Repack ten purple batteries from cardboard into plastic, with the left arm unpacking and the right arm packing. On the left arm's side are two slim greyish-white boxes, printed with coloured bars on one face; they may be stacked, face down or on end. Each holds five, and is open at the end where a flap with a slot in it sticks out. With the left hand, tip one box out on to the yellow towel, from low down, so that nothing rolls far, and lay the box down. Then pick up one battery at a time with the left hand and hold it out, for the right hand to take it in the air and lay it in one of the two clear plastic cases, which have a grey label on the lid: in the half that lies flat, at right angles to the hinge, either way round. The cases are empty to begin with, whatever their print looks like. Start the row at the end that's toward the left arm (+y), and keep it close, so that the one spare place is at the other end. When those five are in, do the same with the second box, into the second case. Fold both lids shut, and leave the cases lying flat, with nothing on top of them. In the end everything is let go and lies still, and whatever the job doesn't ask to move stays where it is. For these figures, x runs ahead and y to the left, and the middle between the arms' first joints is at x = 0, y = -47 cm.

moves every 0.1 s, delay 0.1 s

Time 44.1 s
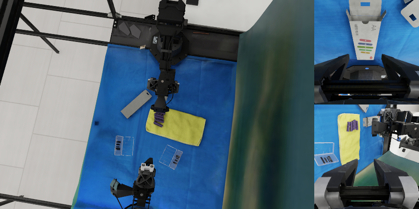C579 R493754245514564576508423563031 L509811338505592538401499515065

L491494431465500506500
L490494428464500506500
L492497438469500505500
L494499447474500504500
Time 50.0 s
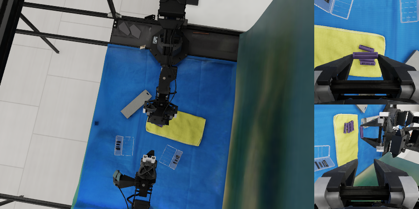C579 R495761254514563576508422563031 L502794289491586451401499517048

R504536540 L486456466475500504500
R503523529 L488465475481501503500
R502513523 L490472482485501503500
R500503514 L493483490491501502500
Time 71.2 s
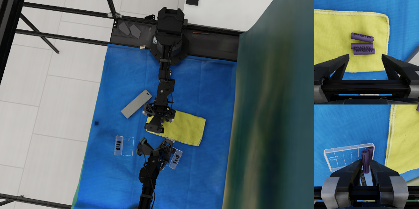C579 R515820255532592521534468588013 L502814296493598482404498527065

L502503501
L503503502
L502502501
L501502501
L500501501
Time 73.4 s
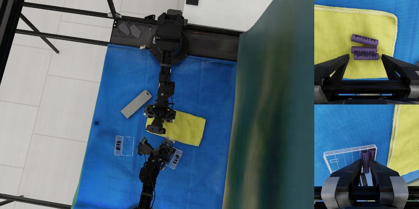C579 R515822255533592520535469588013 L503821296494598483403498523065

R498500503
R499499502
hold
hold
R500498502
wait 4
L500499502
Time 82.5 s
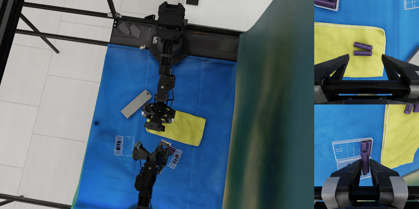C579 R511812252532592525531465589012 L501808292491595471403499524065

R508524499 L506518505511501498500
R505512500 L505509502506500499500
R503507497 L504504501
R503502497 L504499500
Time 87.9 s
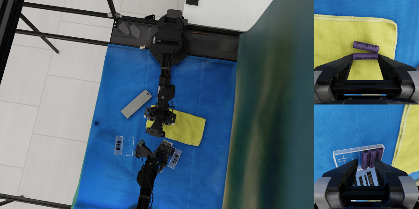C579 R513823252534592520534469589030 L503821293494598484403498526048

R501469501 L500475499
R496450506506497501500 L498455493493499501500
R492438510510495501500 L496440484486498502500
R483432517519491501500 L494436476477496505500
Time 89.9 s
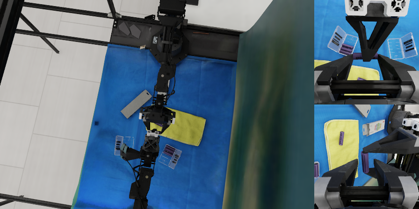C579 R497780275513564575508424564030 L498779276487565426401498516048

R501499502
hold
hold
hold
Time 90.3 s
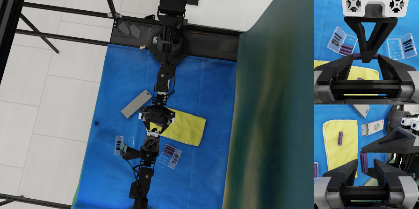C579 R497780276513564576508423563030 L498779276487565425401498516048

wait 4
R500503499
R500502498
R500504498
R500503498
R501505497
R501505496
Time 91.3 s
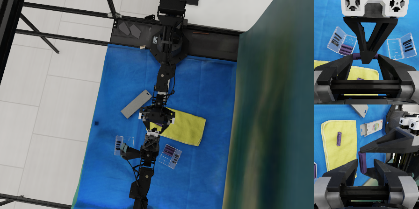C579 R497779276513563576508422563030 L498779276487565425401498516048

R500505497
R500505497
R500503498
R500502499
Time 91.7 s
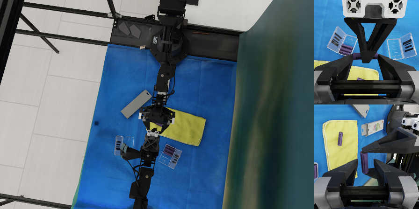C579 R497780276513564576508423563030 L498779276487565425401498516048

hold
hold
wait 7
R500500500500500500478
R500499500500500499478
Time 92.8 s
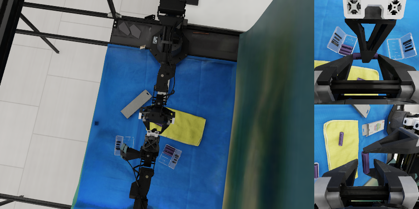C579 R497781275513564576508423563025 L498779276487565425401498516048

R500499500500500500489
hold
hold
hold
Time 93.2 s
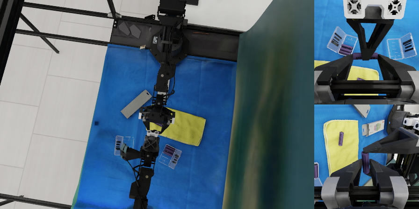C579 R497781275513564576508423563013 L498779276487565425401498516048

R500500500500500500504
R500501499
hold
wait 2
L500499500500500500519
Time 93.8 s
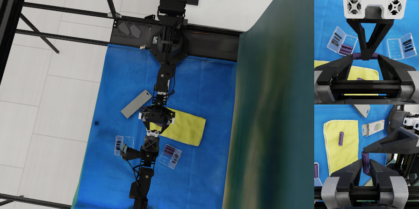C579 R497781275513564576508423563013 L498779276487565425401498516048

L500500500500500500519
L501501500500500500512
hold
hold
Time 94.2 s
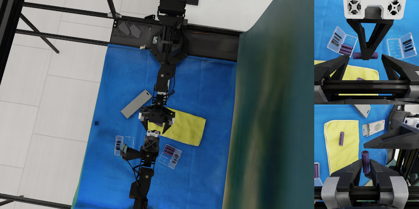C579 R497781275513564576508423564013 L498779276487565425401498516065

hold
hold
R499502489 L502502511501500499500
R498505477499501500500 L504505521
R506520468490507499500 L505520525509504497500
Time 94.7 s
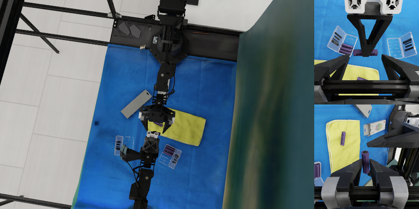C579 R497782273513564575508424564013 L498780278487565426401499516065

R516535464482512499500 L505535523517508495500
R522546464475513497500 L506547518524510494500
R527551465471514496500 L509556513528509493500
R528554465470516497500 L507554508528510492500
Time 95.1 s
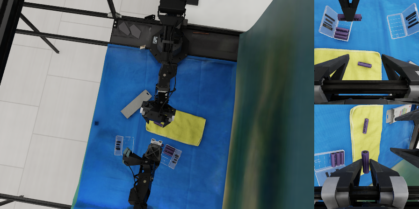C579 R503796259524581553520443579012 L499794286485583446404501530065

R530552468471517497500 L506551506528511492500
R523546478479512497500 L506544505524510493500
R516543486485508498500 L507538505521508494500
R508533495493504499500 L506527503515505495500
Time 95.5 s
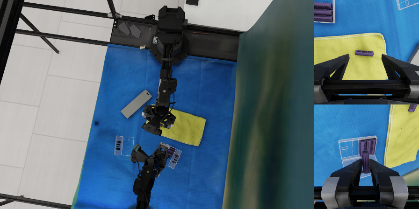C579 R510811249532591525533465588012 L500808288487595472409499541065

R504525500497501499500 L505520503511504496500
R502514502 L504510501506502498500
R502508500 L503504500503501499500
R501504498
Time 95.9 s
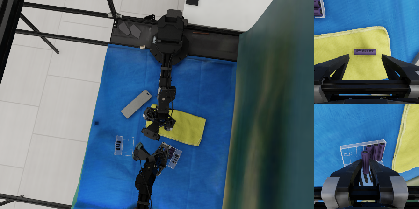C579 R511819249533592521534467588012 L501815289490598484411498545065

R501503498
R501503498 L502500500
R501503498
R501502497 L502500500
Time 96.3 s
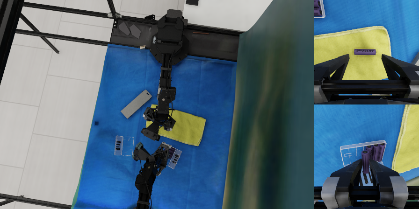C579 R511819249533592521534468588012 L501815289490598485411498546065

R500502498 L502501500
R500501499
hold
hold
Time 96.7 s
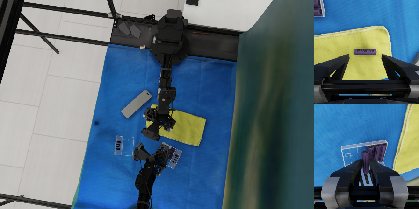C579 R512820249533592520534468588012 L501815289490598485411498546065

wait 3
R500502500 L500508500
R501504500 L500517501500501500500
R500507500 L500519501
R500507500 L501519504
R499505501 L501513506
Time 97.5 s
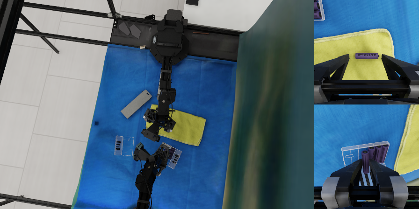C579 R512821248533592520534468588012 L501818287490598484412499547065

R498503502 L501508506
R496501502 L500506506
R496500503 L500505506
R496500503 L501505505
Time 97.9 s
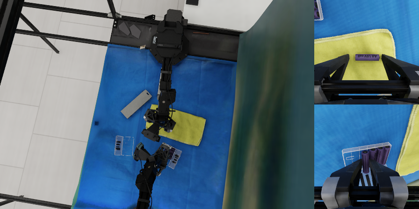C579 R512822248534592520535468588012 L502820287490598484412499547065

R496500503 L501503504
R497499503 L500502502
R496499503
R496500502
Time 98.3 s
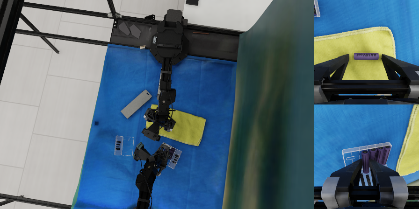C579 R512823248534592519535469588012 L502821288490598485411498546065

R497499503
R498499502
hold
hold
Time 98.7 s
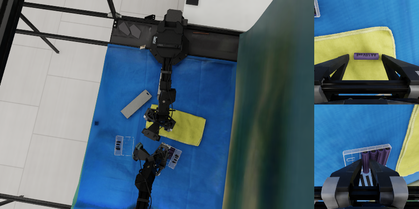C579 R511823248534592520534469588012 L502821288490598485411498546065

R500499501500500500518 L499500500500500500476
R500499502500500500518 L500500501500500500476
R500499501500500500512 L499500500500500500486
R500499502 L500499499500500500494
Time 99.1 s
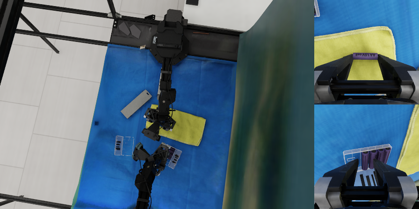C579 R511823248534592519534469589029 L502821289490598485411498546048

L500500500500500500494
L499500500500500500494
L499499500500500500504
R500498499
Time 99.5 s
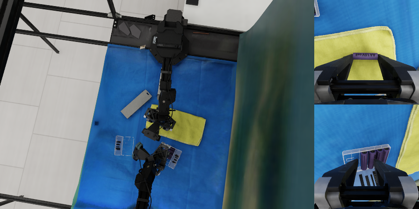C579 R511822249534592520534468588030 L502821289490598485411498546048

R500496499
R500483499 L500486500
R500470500 L500473499
R497450506506498500500 L498453493493497502500
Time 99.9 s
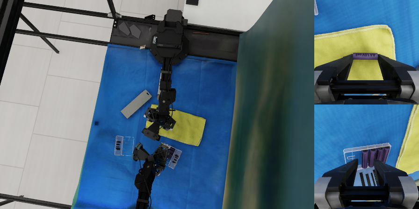C579 R511820248533592519534470589030 L502820290490599487412497547048

R493439511510496500500 L497439486486494504500
R485434519519491501500 L495434480476491507500
R477435526525486502500 L494438477471488509500
R474437529529484502500 L494443477469486510500
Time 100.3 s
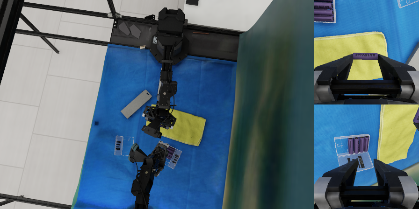C579 R507800253531588535526457586030 L500803286486594469408500540048

R473438529530483502500 L494447479470485510500
R476451528526485503500 L493452482473487509500
R479461528523488503500 L492457484475490507500
R488483528515493503500 L491468489481494505500
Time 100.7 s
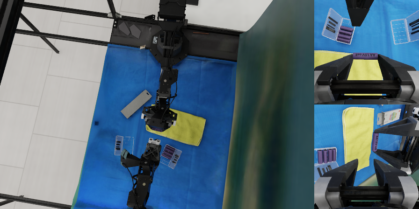C579 R499780265518572567509431571030 L500787279486577437402499521048

R496498528510497502500 L492476492486497503500
R500508524505499502500 L495485496492499501500
R502509520 L496490498496500500500
R502505512 L496494499
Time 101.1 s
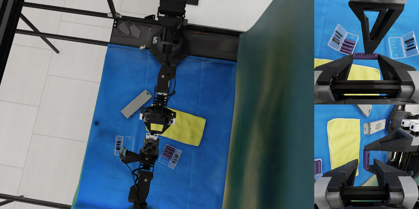C579 R497780274513565575506424564030 L499780276488567427401498515048

R502501506 L495494500
R503498503 L495494500
R502497503 L495495500
R502497503 L497496500
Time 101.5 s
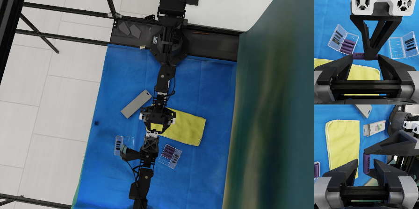C579 R497781275513564575507424564030 L499780276488567426401498515048

R503497502 L497497500
R503497502 L499497499
R502499501
hold
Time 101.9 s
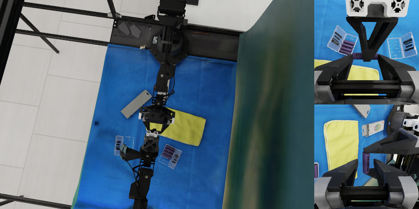C579 R497781275513564576507423563030 L498780276487566426401498516048

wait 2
R503501500
R503502501
R502502500
hold
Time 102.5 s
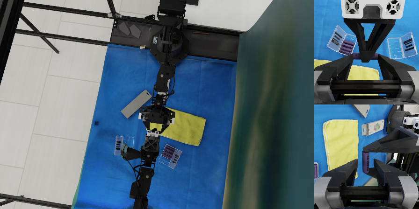C579 R497781276513564576508423563030 L498780276487566426401498516048

hold
hold
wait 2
R500501500499500500478
R499501500499500500478
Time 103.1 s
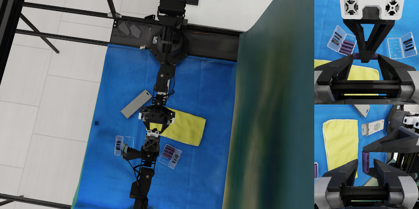C579 R498781276513564576508423563025 L498780276487566426401498516048

R500499500500500500489
hold
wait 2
R499501499499500500505
hold
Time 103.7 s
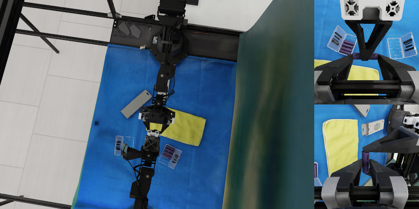C579 R498781276513564576508423563012 L498779276487566426401498516048

hold
hold
hold
hold
hold
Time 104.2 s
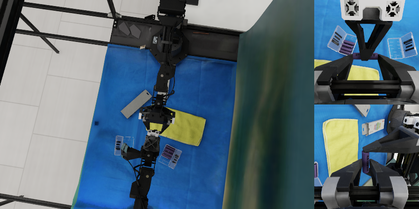C579 R498781276513564576508423563012 L498779276487566426401498516048

hold
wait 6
L500501500500500500519
L500501500500500500519
L500500501499500500512
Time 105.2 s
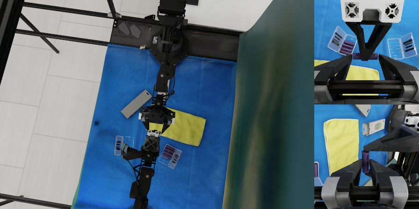C579 R498781275513564575508424564012 L498779276487566426401498516064

L500502501
L500503502
L500504502
L500503502
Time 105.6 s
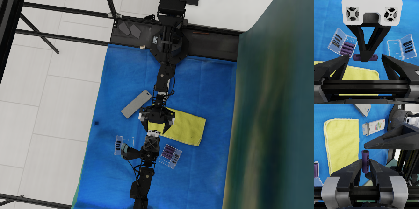C579 R498781275513564575508423564012 L498778276487565425401498516065

R499503488 L502506514
R498507476499501500500 L503508525502499500500
R505520464490506499500 L499509524504492501500
R507517474491505499500 L496509517504488501500
R511526471486507497500 L491513517505481500500
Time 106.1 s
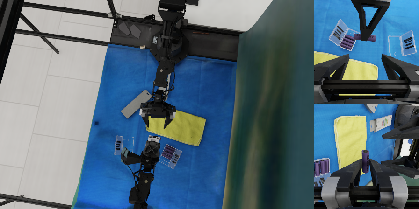C579 R498785268516568571512427567012 L499780282491566426400495507065

R517537465479511497500 L488515517507473499500
R522548458472514497500 L487516516508467498500
R524553457470515497500 L485515513509465498500
R526553457470516497500 L486515511510463499500
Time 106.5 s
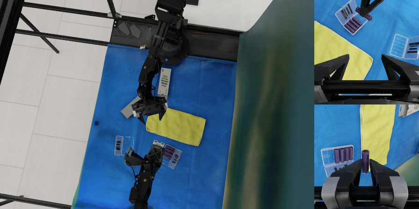C579 R504798256526583549523446581012 L494785289515573433405492470065

R520549467477512497500 L486515511510462500500
R515544478484508498500 L486515512510461501500
R508534488492503498500 L485516514510461502500
R505528493496501499500 L484515516509461503500
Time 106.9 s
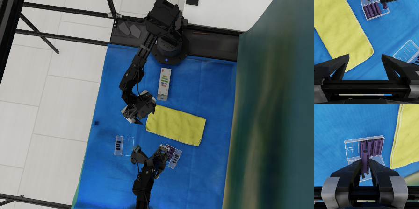C579 R509814247533592523534466588012 L488790294540580456430495428065

R502517494 L483515518507461505500
R502508495 L484516520504461507500
R502504495 L484516522502461508500
R502503495 L484517522502461508500
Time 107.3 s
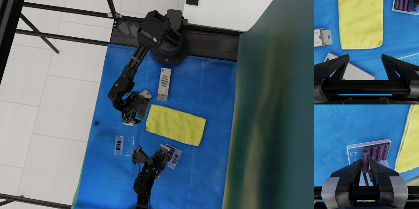C579 R510819246533592522534467588012 L482795300548586483474496404065

R502502495 L483516524502461508500
R502502495 L483516523501462508500
R502502496 L484516523501462509500
R501501497 L484517523501462509500
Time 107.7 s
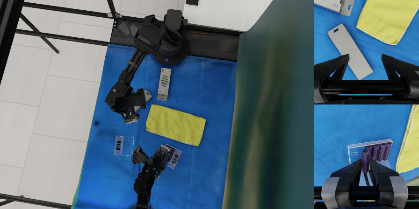C579 R510819246533592521534467588012 L474800308540591505523495403065

R501500498 L488515520502466508500
L492515518503470506500
L497512515503478504500
L499510512503484502500
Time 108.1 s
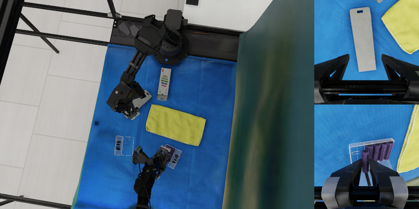C579 R510820245534592520534468588012 L468804313525595518562498422065

L502506508502491501500
L505504505502495500500
L506502504502498499500
L505500503
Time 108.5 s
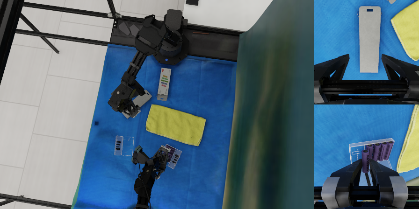C579 R510820245534592520534468588012 L467806315522596520567500426065

L505501503
L505501503502498499500
L504501503
L503500502
hold
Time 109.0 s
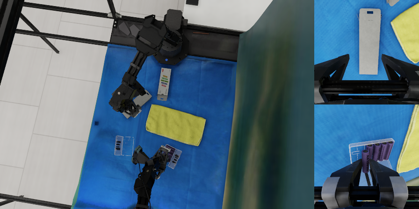C579 R510820245534592520534468588012 L468806315523595521568500427065

hold
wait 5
R500503500 L503513498
R500505499 L506526495500502500500
R500507498 L507534496
